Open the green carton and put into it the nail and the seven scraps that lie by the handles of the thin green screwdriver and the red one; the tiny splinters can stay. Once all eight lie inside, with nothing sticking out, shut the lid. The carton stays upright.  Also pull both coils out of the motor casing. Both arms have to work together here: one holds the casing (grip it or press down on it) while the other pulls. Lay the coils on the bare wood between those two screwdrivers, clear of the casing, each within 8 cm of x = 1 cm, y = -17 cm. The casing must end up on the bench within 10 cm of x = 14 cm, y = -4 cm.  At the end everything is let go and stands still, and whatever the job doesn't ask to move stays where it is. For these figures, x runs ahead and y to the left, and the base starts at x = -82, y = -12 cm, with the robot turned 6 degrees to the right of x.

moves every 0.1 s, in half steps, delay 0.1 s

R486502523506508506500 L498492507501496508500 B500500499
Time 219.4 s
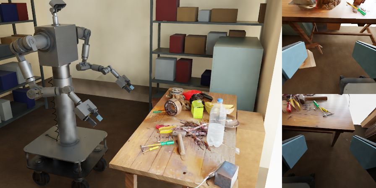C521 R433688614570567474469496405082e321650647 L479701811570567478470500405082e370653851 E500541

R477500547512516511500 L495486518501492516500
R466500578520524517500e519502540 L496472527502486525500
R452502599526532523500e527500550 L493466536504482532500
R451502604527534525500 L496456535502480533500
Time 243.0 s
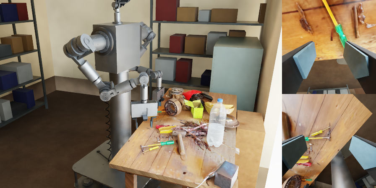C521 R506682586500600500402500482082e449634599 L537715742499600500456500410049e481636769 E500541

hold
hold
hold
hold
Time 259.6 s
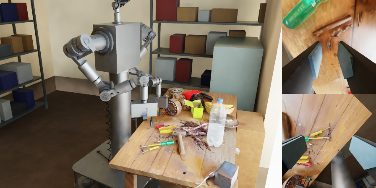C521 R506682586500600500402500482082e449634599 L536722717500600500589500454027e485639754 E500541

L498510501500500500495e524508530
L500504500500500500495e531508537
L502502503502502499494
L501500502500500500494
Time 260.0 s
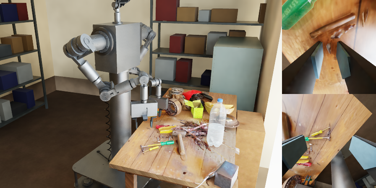C521 R506682586500600500402500482082e449634599 L536724717501600500589499455022e488640758 E500541

L500500500500500500494e518504519
L500502500500500500494e523504524
L500500500500502500494
L501498502500500500495e508502507
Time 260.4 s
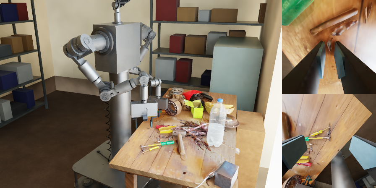C521 R506682586500600500402500482082e449634599 L535724716500600499589500455014e490641760 E500541

L502500503500500500495
L499500503500500500495
L498500501500500500495
L500500500500500500495
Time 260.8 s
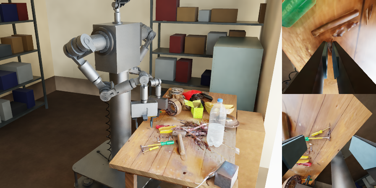C521 R506682586500600500402500482082e449634599 L535724717500600499589500455007e491641761 E500541

L500500500500500500495
L500500500500500500495
L500500500501500502507
hold
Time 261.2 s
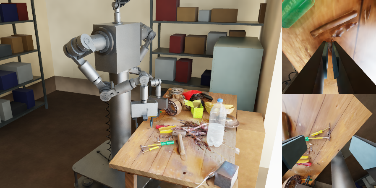C521 R506682586500600500402500482082e449634599 L535724717500600499589500455007e491641761 E500541

hold
hold
hold
L502478499
L502456499
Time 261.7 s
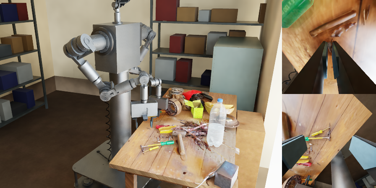C521 R506682586500600500402500482082e449634599 L536724717500600499589500455007e492641761 E500541

L526440481499518498500
L547430466499536498500
L566422450499546498500e595516477
L571418447499550498500e610512466
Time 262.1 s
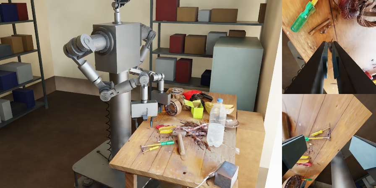C521 R506682586500600500402500482082e449634599 L542710712499600500579501439007e500642758 E500541

L579416449498552497500
L580418451499554498500
L596432474499556498500
L611446496499558498500
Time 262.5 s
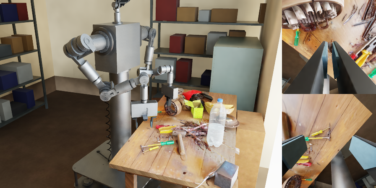C521 R506682586500600500402500482082e449634599 L558693702499600500547500412007e524643752 E500541

L615470526501556497500
L614490545499552498500e589464541
L613498555502548499500e577460545
L610500554502548499500
